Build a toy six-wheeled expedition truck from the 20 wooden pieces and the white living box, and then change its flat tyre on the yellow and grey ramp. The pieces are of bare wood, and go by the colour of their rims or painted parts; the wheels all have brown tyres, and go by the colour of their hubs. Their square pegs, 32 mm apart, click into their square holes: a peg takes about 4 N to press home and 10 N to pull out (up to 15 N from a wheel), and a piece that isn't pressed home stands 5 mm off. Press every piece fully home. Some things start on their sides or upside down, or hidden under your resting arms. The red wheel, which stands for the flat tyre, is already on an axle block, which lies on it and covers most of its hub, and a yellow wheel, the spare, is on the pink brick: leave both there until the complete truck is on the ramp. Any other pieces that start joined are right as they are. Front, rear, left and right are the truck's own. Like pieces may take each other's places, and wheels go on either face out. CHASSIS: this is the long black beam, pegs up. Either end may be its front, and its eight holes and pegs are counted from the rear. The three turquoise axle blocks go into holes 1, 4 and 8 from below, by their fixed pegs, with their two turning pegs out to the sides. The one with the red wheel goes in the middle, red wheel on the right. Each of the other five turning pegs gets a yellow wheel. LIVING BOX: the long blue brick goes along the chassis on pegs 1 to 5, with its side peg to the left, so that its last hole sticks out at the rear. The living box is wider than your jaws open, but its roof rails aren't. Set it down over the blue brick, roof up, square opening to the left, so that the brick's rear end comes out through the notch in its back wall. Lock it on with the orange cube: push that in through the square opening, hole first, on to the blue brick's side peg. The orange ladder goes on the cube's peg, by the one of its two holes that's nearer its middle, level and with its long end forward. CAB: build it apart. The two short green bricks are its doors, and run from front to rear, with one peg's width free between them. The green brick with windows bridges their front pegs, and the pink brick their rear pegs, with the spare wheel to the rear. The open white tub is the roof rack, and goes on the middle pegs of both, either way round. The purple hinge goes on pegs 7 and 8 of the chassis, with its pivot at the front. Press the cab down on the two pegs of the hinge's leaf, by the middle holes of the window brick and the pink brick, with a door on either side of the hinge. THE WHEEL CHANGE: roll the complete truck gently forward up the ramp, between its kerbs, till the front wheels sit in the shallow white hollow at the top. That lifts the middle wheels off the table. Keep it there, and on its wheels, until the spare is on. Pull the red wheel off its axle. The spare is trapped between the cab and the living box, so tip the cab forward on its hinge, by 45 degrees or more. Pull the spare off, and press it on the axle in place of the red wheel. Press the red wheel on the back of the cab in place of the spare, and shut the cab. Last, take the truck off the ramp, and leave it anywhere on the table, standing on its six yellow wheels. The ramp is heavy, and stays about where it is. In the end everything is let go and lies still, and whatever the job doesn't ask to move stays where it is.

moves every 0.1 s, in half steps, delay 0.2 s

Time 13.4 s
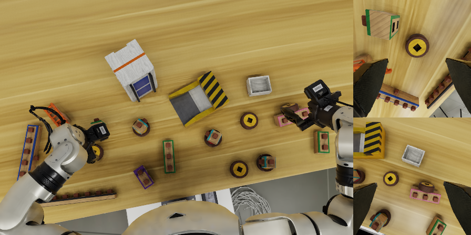C578 R574677300468580550584500554080e581643236 L442701272500600497548497412069e426642236

L493522495
L495518495
L495518495500502502500
L495518495
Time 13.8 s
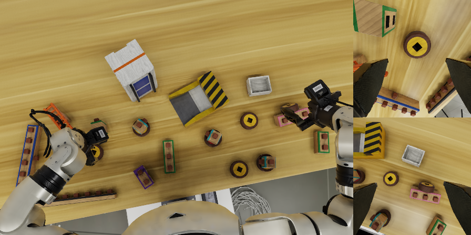C578 R574677300468580550584500554080e581643236 L440705271500600497547497412069e426644234

L493520493
L496516491
L497510493
L499506496
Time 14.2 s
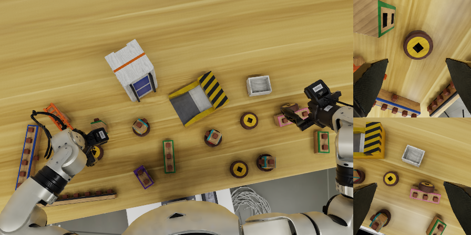C578 R574677300468580550584500554080e581643236 L439707271499600497547498412069e427645234

L499506494
L499506494
L499506494
L499504496
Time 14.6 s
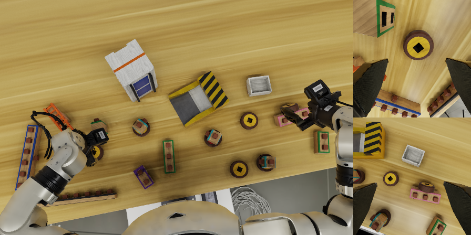C578 R574677300468580550584500554080e581643236 L439708271499600497547498412069e427646234

hold
hold
hold
hold
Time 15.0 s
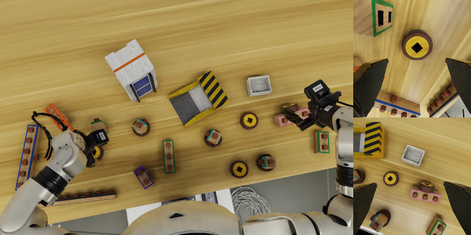C578 R574677300468580550584500554080e581643236 L439708270499600497546498411069e427646233

L500522498500504498500
L501542496500508498500
L500540498502508498500
L500534502
L500530502
L500528500
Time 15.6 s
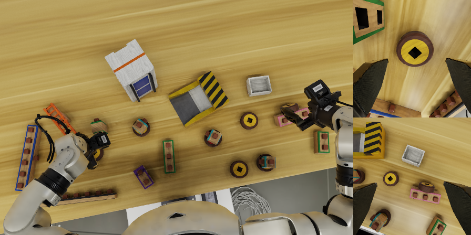C578 R574677300468580550584500554080e581643236 L439715269500600497543498410069e428649233

L498518500
L500514502
L502516502
L502518500
